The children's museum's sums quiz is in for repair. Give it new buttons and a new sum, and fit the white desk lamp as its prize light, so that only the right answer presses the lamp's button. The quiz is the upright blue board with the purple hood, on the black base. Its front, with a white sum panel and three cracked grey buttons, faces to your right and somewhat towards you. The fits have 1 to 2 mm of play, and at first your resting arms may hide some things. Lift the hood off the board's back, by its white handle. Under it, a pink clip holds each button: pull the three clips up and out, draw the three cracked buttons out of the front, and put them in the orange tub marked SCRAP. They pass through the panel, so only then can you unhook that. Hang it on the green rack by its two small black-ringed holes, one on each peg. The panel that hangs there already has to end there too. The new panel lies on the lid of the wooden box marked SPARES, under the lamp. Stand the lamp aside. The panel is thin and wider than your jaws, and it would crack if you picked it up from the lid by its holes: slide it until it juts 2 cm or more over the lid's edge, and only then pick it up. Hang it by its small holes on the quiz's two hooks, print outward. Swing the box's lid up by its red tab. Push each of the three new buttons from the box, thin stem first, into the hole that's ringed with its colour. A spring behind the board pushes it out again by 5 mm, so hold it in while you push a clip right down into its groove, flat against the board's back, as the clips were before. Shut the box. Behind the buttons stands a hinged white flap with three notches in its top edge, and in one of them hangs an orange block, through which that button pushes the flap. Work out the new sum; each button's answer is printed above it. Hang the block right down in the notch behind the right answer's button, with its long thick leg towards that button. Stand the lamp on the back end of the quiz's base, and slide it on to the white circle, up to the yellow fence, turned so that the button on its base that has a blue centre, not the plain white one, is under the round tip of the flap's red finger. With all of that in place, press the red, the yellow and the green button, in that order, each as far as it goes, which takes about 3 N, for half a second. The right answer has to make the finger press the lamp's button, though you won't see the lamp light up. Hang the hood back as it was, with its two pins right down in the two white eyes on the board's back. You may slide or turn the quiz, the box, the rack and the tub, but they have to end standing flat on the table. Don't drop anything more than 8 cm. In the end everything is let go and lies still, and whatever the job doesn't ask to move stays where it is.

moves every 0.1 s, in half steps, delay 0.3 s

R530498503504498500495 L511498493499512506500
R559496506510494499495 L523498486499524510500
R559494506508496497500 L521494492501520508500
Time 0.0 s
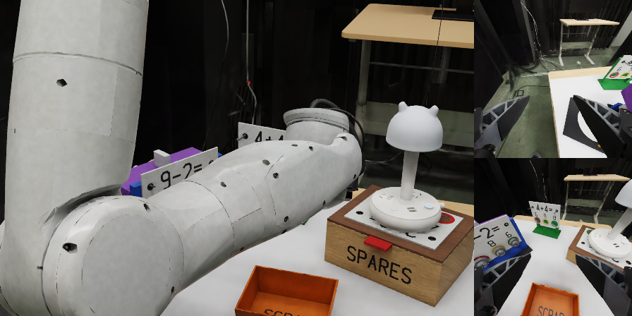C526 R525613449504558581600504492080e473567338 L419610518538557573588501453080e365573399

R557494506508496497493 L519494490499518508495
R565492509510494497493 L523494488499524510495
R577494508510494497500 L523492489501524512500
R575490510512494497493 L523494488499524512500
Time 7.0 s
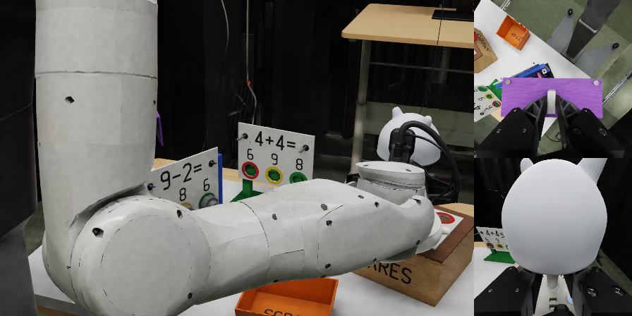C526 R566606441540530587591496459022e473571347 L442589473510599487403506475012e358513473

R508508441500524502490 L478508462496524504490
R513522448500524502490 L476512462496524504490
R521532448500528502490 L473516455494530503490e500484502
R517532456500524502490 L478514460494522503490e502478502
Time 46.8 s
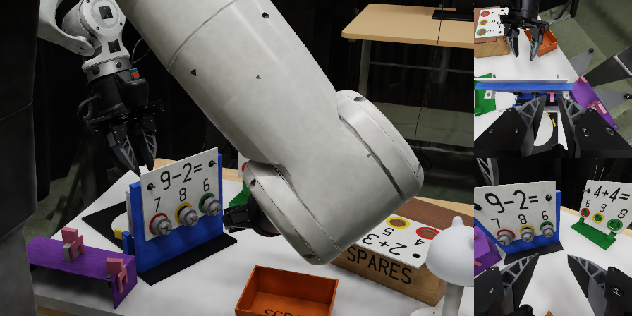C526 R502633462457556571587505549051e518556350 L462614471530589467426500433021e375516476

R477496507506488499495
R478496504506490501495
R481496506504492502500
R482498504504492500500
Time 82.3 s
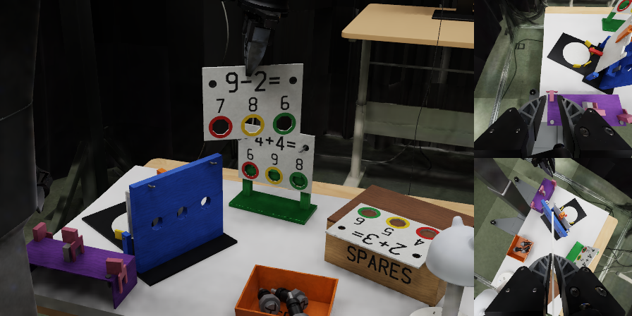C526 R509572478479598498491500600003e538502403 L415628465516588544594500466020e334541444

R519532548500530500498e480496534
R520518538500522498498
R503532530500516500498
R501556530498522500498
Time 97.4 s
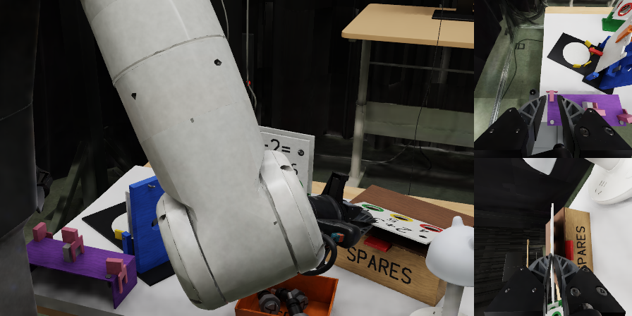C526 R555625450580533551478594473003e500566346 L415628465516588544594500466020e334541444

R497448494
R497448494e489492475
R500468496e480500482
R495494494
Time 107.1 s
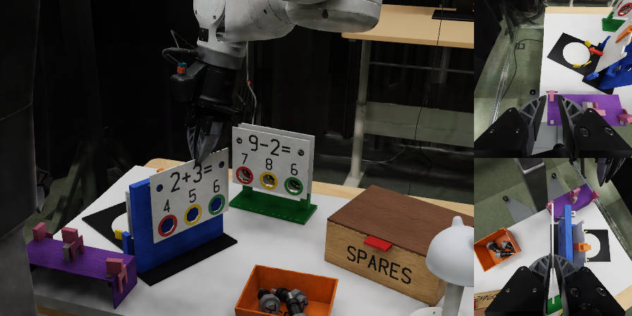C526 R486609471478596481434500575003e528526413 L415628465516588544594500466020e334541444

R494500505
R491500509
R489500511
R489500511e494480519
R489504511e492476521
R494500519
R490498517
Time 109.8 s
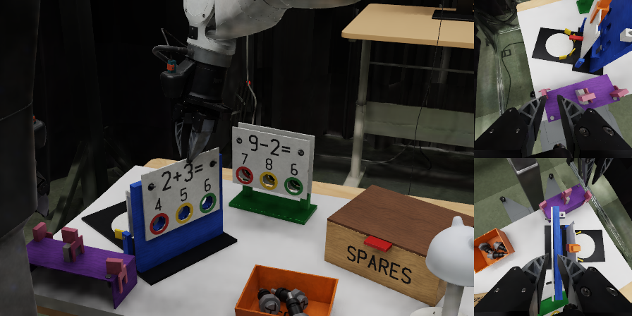C526 R482605477475595482436498577015e526519418 L419628462521592533576506435020e334538448

R538506482502536516500 L517494492497534508500
R538512480502536516500 L517494492497534506500
R536514478504536518505 L517494494497534506500e509500509
R536514478504536518505 L515496494497534508500e513500513
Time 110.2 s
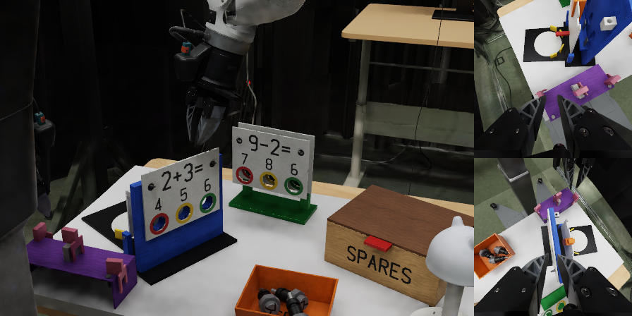C526 R486603477465593490450491586015e532516412 L421627460522594527561508421020e335537450

R538514476502536516500 L519494494497534508500
R536512476502536516500 L517494494497536508500
R534512476502536518500 L517494494499536508500
R536514476502536518500 L516496496499534508500
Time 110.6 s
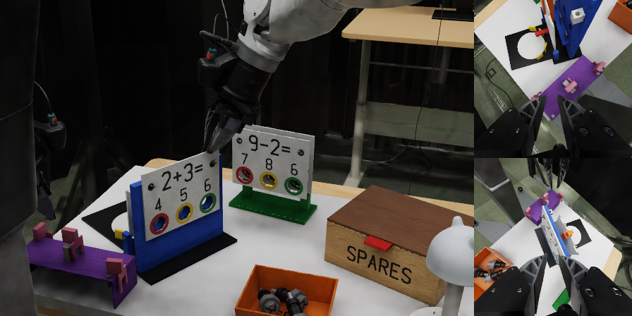C526 R492605474453588503474482595019e538518400 L424626458523596518539508408020e338537452

R538516476502536516505 L517496494497534508500e537472542
R536514476502536516505 L515496494497534508500e542464550
R536514476502536518500 L516492500499536508500
R535516474502536518500 L514494499499536510500
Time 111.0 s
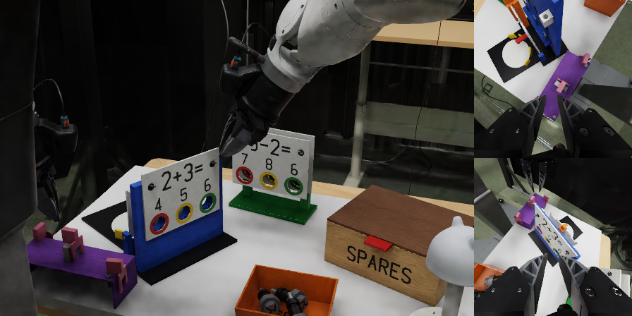C526 R498606471444581520501477597022e542519388 L427626455521597509514507401020e343534458

R535516474502536518500 L516494496499536510500
R533514474502534518500 L516494496499536508500e559450546
R533514474502534516505 L514496499499534508500e565442545
R531516475500534516505e499504452 L510494503499534510500
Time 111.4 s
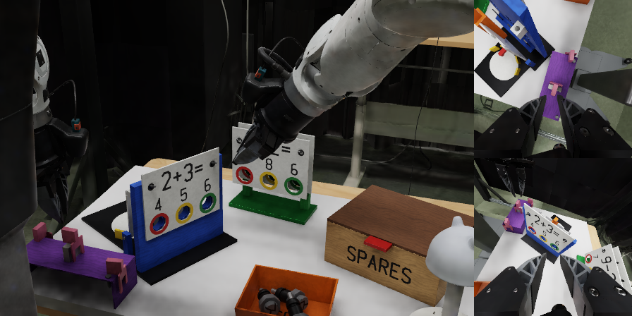C526 R504607469441572537530476592024e543519377 L431625453516599502486504401020e352527466

R531516473500534518505e497504454 L506496503501518506500
R529520469500536518500 L503498508
R529522469500534518500 Le523470512
R529516473502534518500 Le530462515
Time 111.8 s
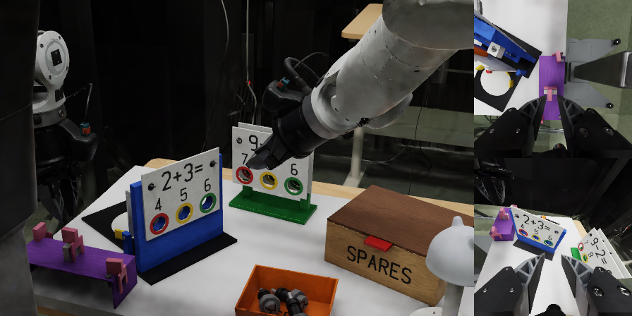C526 R511608467444562554555479581029e544519369 L433624452511599498466501406020e363519473

R531518473502534516500 L499498508
R529516471502534516500 L498500504
R529516473502532518505
R529516473502532518505 Le525470509
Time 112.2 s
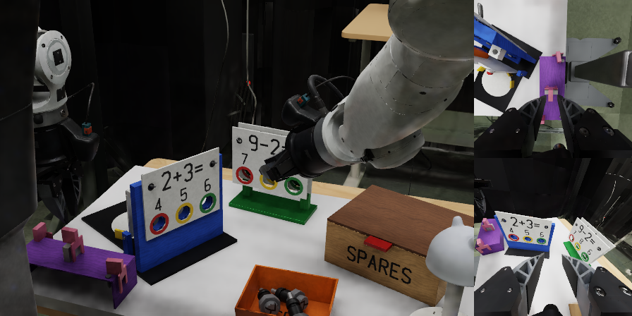C526 R518610463454552572578486561031e543519363 L433624452510599498467502406020e367515475

R531518475500534518500 Le531464511
R527518473500534518500 L499498510
R526516475500534516500 L500500504
R526518475500534516500
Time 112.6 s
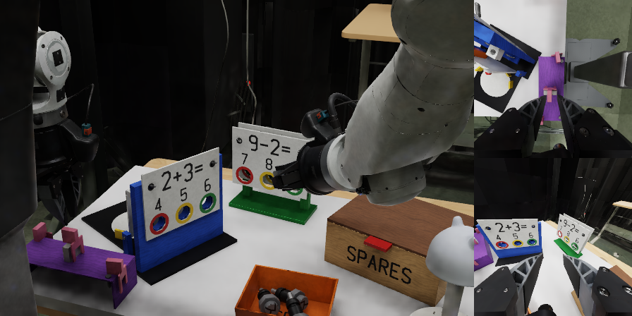C526 R524612460467544583592496539035e543519360 L433624452510599498467501406020e369512476

R527518475500534514500 Le521476504
R527520473497534512500 Le525472505
R527520475495534513500 L499498508
R527522475493536511500 L498498504
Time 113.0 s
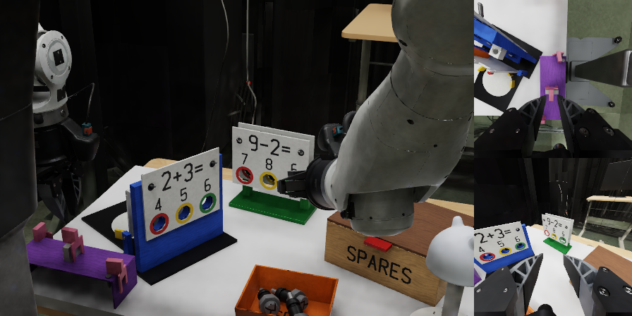C526 R530614457483541590598505517035e542519358 L433624451511599497467501406020e371510476

R529522475491536507500
R526524475489534507500 Le516482502
R528526477485534506500 Le520480502
R528526477482534502500 L498500504
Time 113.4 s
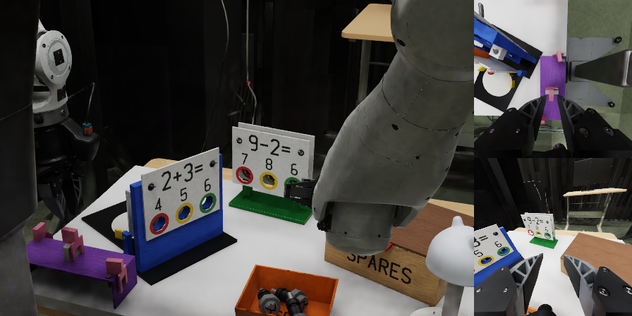C526 R539618452507544589598512486035e542520357 L433624452510599498467501406020e374507477

R524522481482532500508
R522524484482530500508
R512512495490516501500e496510496
R508510497492514501508e496512496 Le512486501
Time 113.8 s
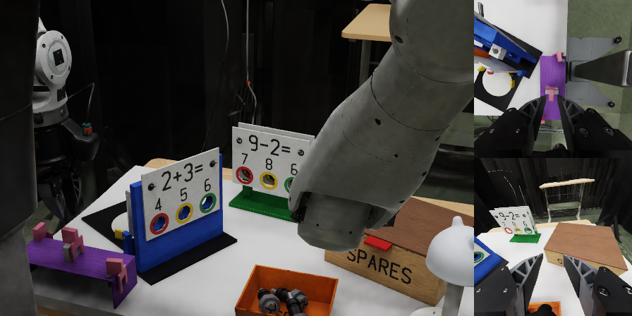C526 R545623447527554580592510462039e542520357 L433624452510599498467501406020e376505477

R512526477484518502508 Le514484500
R506524481486516501505 L500498504
R506508495494510501500
R504506498494508501507
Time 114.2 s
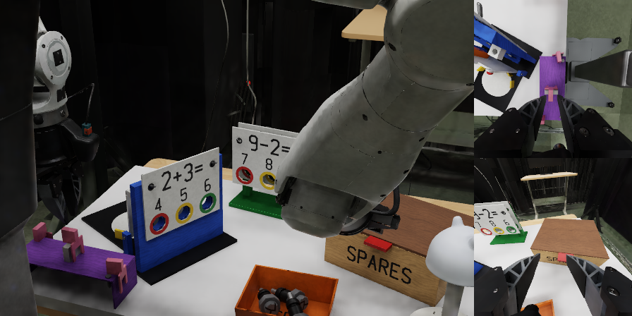C526 R549626445538561570586506449050e542522358 L433624452510599498467502406020e377504477

R508506497494510499507
R506506499494508501500
R504508498494508501500
R510506497494510499500
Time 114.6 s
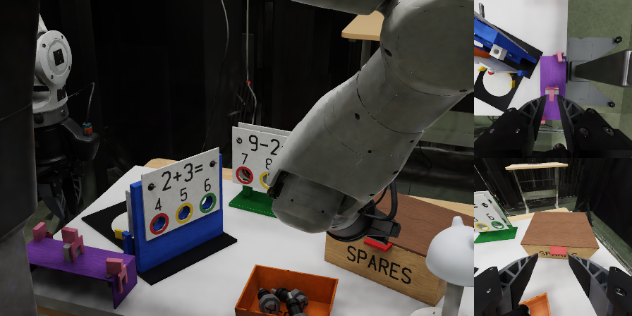C526 R551628444544564563580503441057e541524359 L433624452510599498466502406020e378504477

R506508497494508501500
R504502500 Le508490501
R500500500 Le508490501
hold
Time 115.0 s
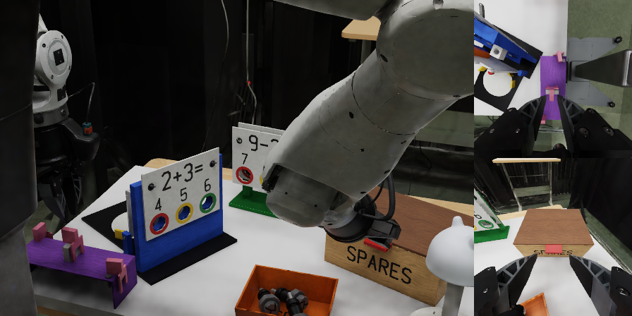C526 R553629443547567557577500436057e541525360 L433624452510599498466502406020e378503477

hold
hold
hold
R512516515
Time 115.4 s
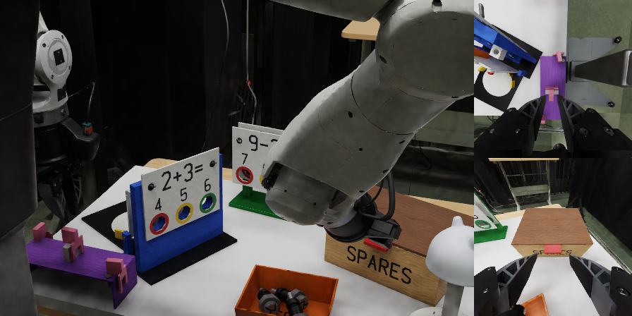C526 R553630443548567557577500436057e541526361 L433624452510599498466502406020e379502477

R523532528
R524536534
R520536532
R512524523
R505512513
R501504506500500500460
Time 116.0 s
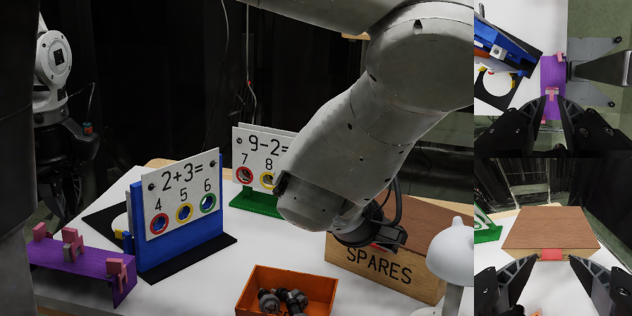C526 R558636448548567557577500436057e540530364 L433624452510599498466502406020e379502477

R500502502500500500460
R500500502500500500460
R498500502500500500461
R498500502500500500461
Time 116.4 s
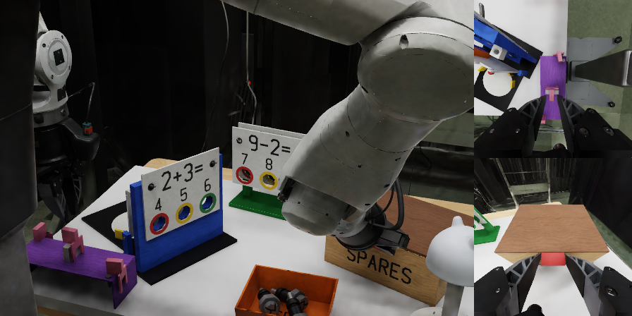C526 R559637449548567557576500436040e539532366 L433624452510599498466502406020e379502477

R500500502500500500461
R500480502504500498490
R500460504508500495490
R507438509511500491490
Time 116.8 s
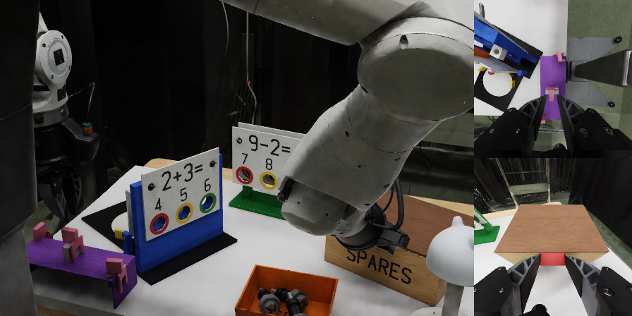C526 R558637449548567557576500435040e540531365 L433624452510599498466502406020e379502477

R511426513513500489490
R516420520515500488490
R521420524517500488490
R527420529517500488490
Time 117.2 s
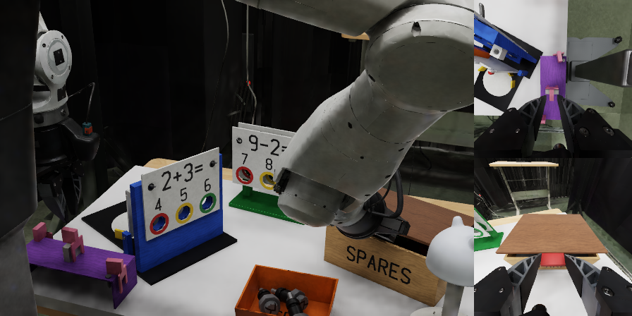C526 R559625451552560561576499435040e541527363 L433624452510599498466502406020e379502477

R530422535515500488490
R535426541517500488490
R537430542517500488490
R539434546517500486490
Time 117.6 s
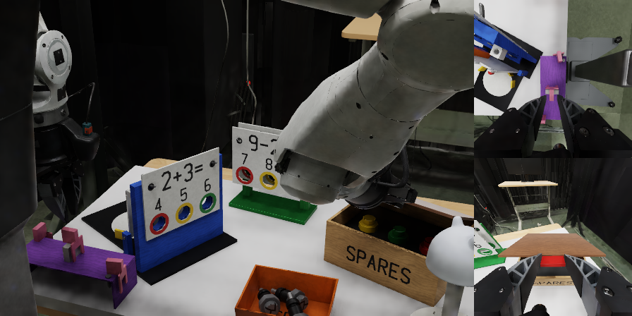C526 R564612456556550566576500435040e542523361 L433624452510599498466502406020e379502477

R544436550517500486490e498508500
R544446552515500488490e496516504
R539464544513500491490
R539472548513500491490
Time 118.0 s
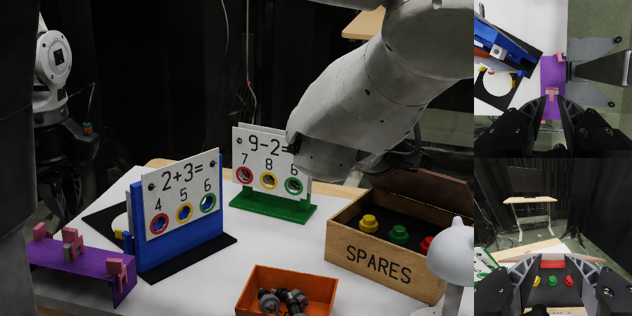C526 R572598465560537571576500435040e542523362 L433624452510599498466502406020e379502477

R544474552513500489490
R528486533507500493490
R528490535507500493490
R539488548511500491490
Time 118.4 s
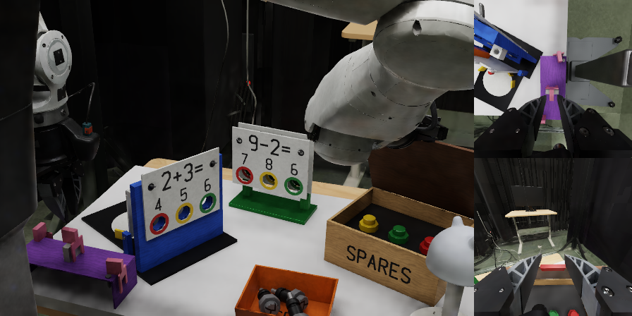C526 R579592474562527574577500436040e541526364 L433624452510599498466502406020e379502477

R528494533508500495490
R523500530506500495490
R528500535507500493490
R528502535507502493490
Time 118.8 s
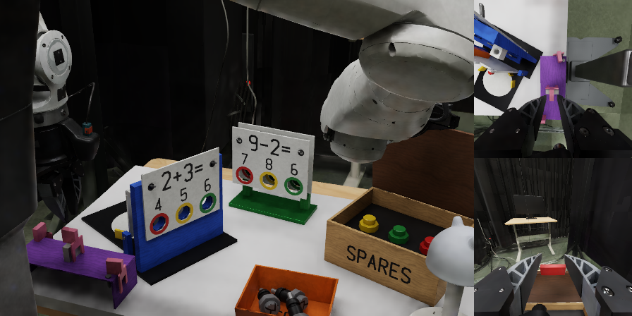C526 R586590482563519575577500436040e540531371 L433624452510599498466502406020e379502477

R516504520
R512504517504500498490
R512506519
R512506517504500498490
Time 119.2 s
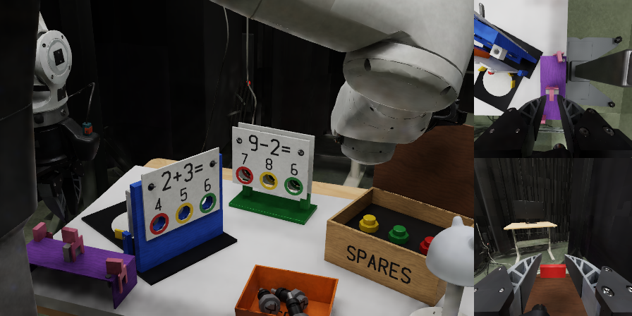C526 R591589487564513575576500435040e538535375 L433624452510599498466502406020e379502477

R509506513e487520511
R507506511502500498490
R505506508
R505506508502500498490
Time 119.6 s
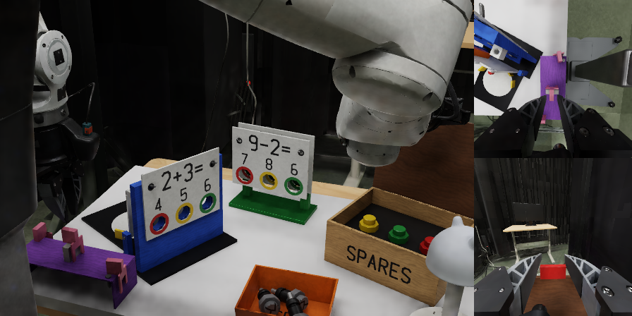C526 R593590490564510576576500435040e537537379 L433624452510599498466502406020e379502477

R505506510
R505506510502498500490
R503504506
R500504502
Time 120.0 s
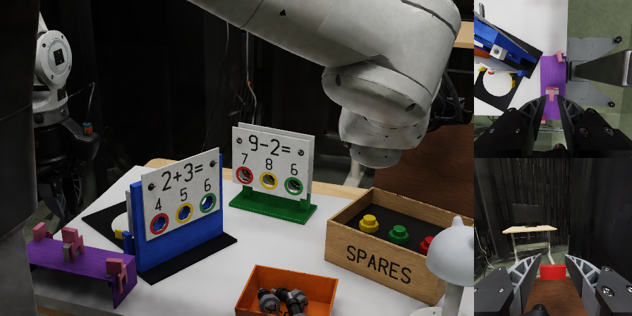C526 R595590492565508576576500435040e535539380 L433624452510599498466502406020e379502477

R498504500
R498504500
R498504500
R498504500
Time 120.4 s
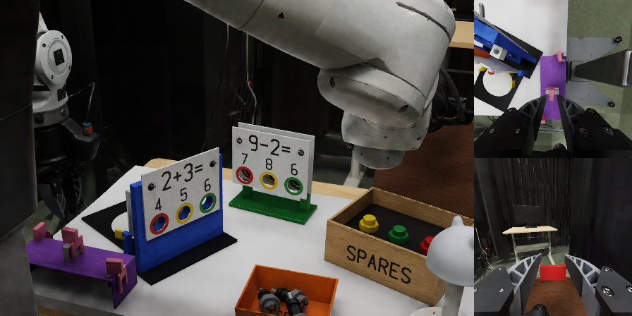C526 R595590493564507576577501436040e535540381 L433624452510599498466502406020e379502477

R498504500
R498504500
R498504500
R498504500
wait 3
R498502500500500500519
R498502500500500500519
R498502498500500500516
R504496498
R504496498
R504494498
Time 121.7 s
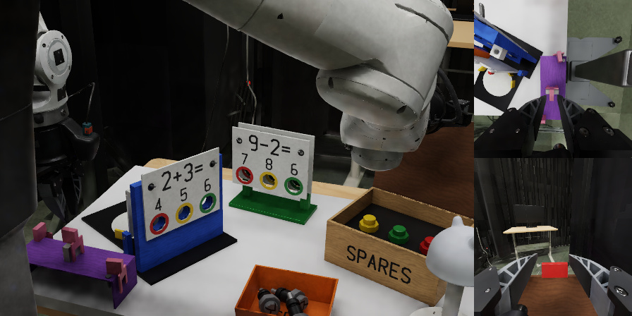C526 R595591493564508577577501436057e535540382 L433624452510599498466502406020e379502477

R504494498
R485492475
R467490451
R475494456
R479506456492500503500
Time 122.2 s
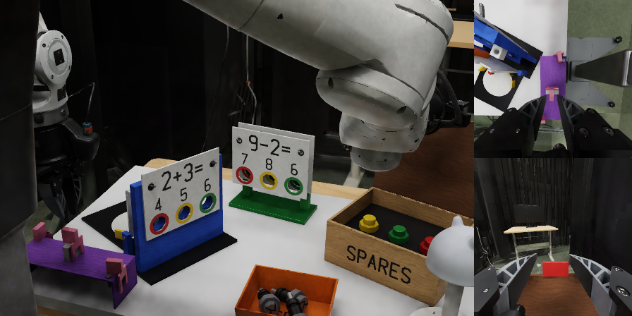C526 R593591492564508576577501436057e535540380 L433624452510599498466502406020e379502477

R470512449485502510500
R473512455487502509500
R477518456483500512506
R471532453476500519506
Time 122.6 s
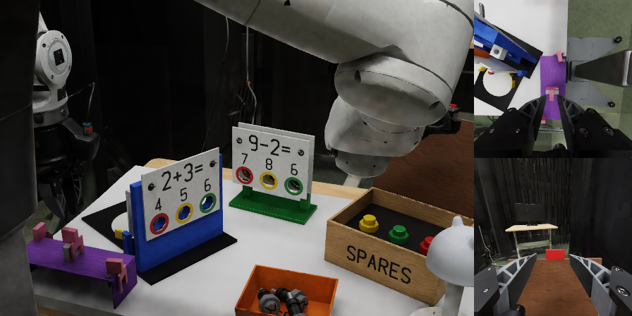C526 R585593483563515576577501436057e538536372 L433624452510599498466502406020e379502477

R484518465483500512500
R484516465483500512505
R473530457476502519500
R483518470483502512500e502486478
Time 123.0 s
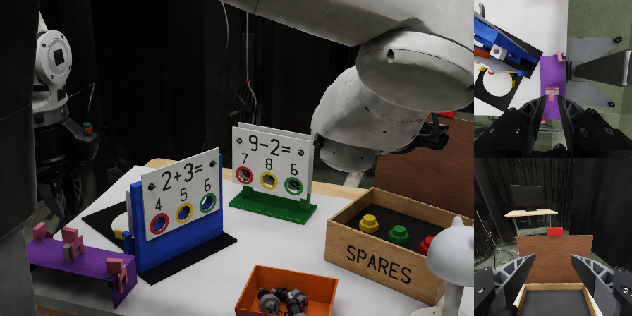C526 R579599475561531573577501436062e540530366 L433624452510599498466502406020e379502477

R485516469483500512505e502488480
R471536455476500519500
R480522466483500514500
R487512473487502509500
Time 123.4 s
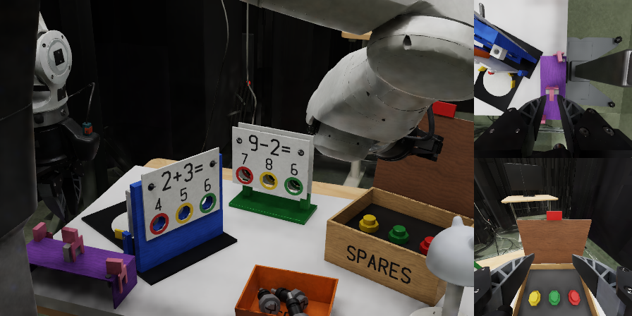C526 R573605469556549567577501436069e541527363 L433624452510599498466502406020e379502477

R485518471483500512500
R483518474485500512500
R494506483491502507500
R495504487492500505508
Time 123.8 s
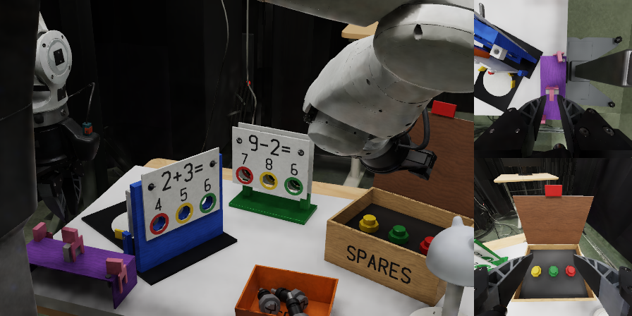C526 R567612461549565559577501436071e541524360 L433624452510599498466502406020e379502477

R497502488492500505508
R497502490494500505500
R499498494496500502500
R500498496496500502500
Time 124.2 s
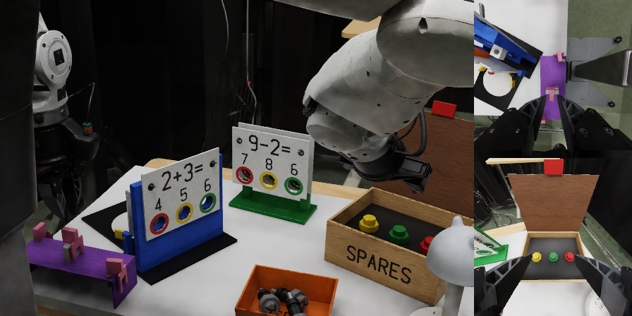C526 R564616457544572553577501436078e542523360 L433624452510599498466502406020e379502477

R502498496496502502500
R502496496
R502496496498500500500
R502498496496500502500
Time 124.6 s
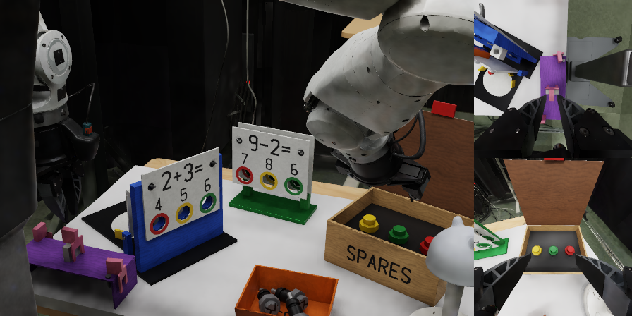C526 R563617455542576551577501436079e542523360 L433624452510599498466502406020e379502477

R506496499
R509492505
R509490505
R506492503
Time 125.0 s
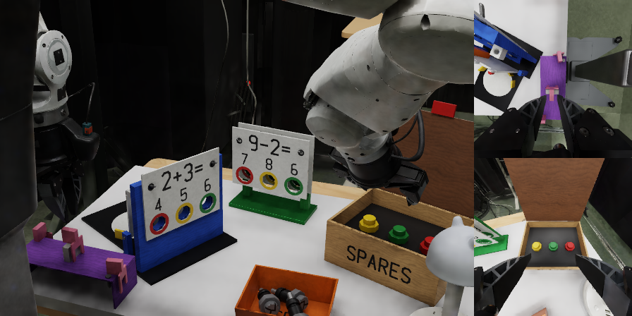C526 R562618454540578549577501436079e542523360 L433624452510599498466502406020e379502477

R506492503
R506492503
R506492503
R506492503
R506492503
R504494502
R502498502
hold
